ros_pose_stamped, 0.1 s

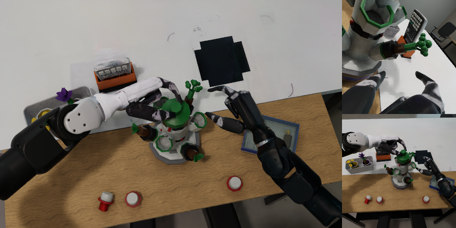R 523 -87 111, 41 86 -31, 82 -20 54, 51, tips 1 86 170, 0 153 180, -12 94 122, -29 102 125, -46 105 121. L 466 10 262, -47 -74 -48, 82 -57 7, 24, tips -2 106 157, -3 157 162, 11 110 106, 31 106 108, 49 108 108. Camera 181 63 1005, 34 -5 -94, -15 -99 0
right_pose: {position: {x: 0.5226, y: -0.0867, z: 0.1112}, orientation: {x: -0.526, y: -0.614, z: -0.569, w: 0.151}}
right_gripper: {position: 0.0509}
right_thumb: {thumb_x: 0.0006, thumb_y: 0.0858, thumb_z: 0.1698}
right_index: {index_x: 0.0001, index_y: 0.1529, index_z: 0.1801}
right_middle: {middle_x: -0.0122, middle_y: 0.0941, middle_z: 0.1222}
right_ring: {ring_x: -0.0290, ring_y: 0.1019, ring_z: 0.1248}
right_little: {little_x: -0.0455, little_y: 0.1055, little_z: 0.1206}
left_pose: {position: {x: 0.4658, y: 0.0102, z: 0.2624}, orientation: {x: 0.770, y: 0.385, z: -0.436, w: 0.261}}
left_gripper: {position: 0.0245}
left_thumb: {thumb_x: -0.0023, thumb_y: 0.1061, thumb_z: 0.1574}
left_index: {index_x: -0.0026, index_y: 0.1565, index_z: 0.1617}
left_middle: {middle_x: 0.0114, middle_y: 0.1100, middle_z: 0.1063}
left_ring: {ring_x: 0.0306, ring_y: 0.1057, ring_z: 0.1076}
left_little: {little_x: 0.0492, little_y: 0.1085, little_z: 0.1079}

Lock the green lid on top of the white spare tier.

right_pose: {position: {x: 0.5284, y: -0.0779, z: 0.1111}, orientation: {x: -0.523, y: -0.621, z: -0.565, w: 0.146}}
right_gripper: {position: 0.0504}
left_pose: {position: {x: 0.4658, y: 0.0112, z: 0.2503}, orientation: {x: 0.768, y: 0.397, z: -0.435, w: 0.250}}
left_gripper: {position: 0.0002}
left_thumb: {thumb_x: -0.0023, thumb_y: 0.1060, thumb_z: 0.1575}
left_index: {index_x: -0.0026, index_y: 0.1563, index_z: 0.1617}
left_ring: {ring_x: 0.0307, ring_y: 0.1057, ring_z: 0.1077}
